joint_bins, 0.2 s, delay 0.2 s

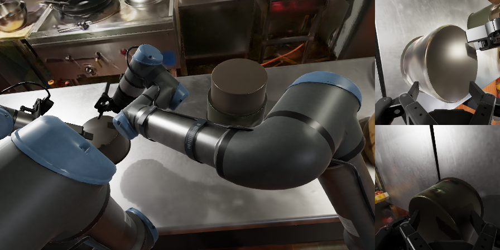R joints -36 -129 -71 -43 119 60, 487 364 200, -16 60 -78, -5 -80 -60, 88. L joints -34 -85 -115 -94 59 60, 406 431 203, 24 -58 -78, -3 -81 59, 88. Camera -18 -7 827, 61 12 -78, 7 -99 -10

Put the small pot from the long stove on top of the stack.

126 129 128 126 129 126 255 125 129 129 128 127 125 255
